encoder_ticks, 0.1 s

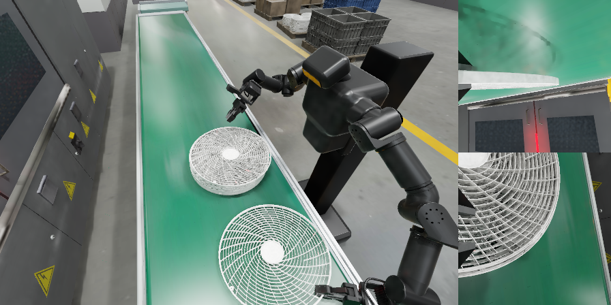R joints 23 -39 -33 -136 -108 67 -57, 360 -342 225, 66 3 -75, -11 -98 -14, 28. L joints 18 61 -8 -46 104 41 -64, 293 559 68, 85 -48 -21, 12 -22 97, 12. Camera 655 615 973, -20 -66 -72, -95 30 0
2309,1608,1677,500,823,2812,1402,28,2257,2738,1962,1521,3237,2514,1315,12

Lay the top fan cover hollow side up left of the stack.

2309,1608,1677,500,823,2812,1402,28,2189,2714,1920,1579,3196,2522,1290,0
